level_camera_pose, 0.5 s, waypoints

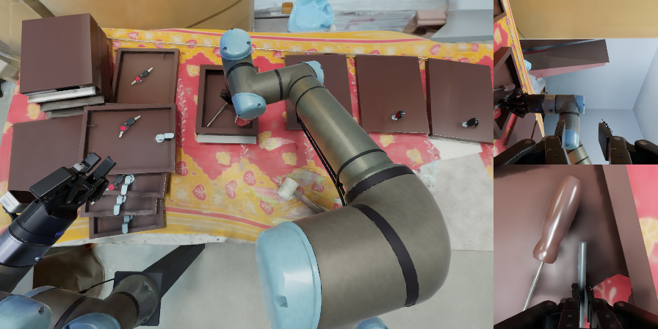R -28 704 356, 0 100 0, 96 0 -27, 9. L -301 398 80, 59 3 80, 2 -100 2, 40. Camera 730, 0 98 19, 100 0 0
R493676339500600500596500473009 L425600270559503580502400502040

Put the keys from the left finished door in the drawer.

R493675339500600500596500473030
